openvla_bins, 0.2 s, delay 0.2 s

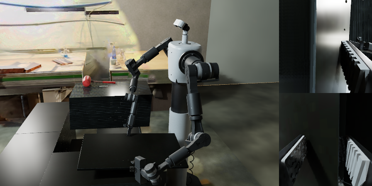R -82 314 1856, -20 95 -23, -7 22 97, 40. L -39 454 1549, -45 -2 89, -2 -100 -4, 32. Camera 1031, 0 -94 -34

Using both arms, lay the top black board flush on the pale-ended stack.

129 130 128 128 128 128 14 128 129 128 129 130 129 0
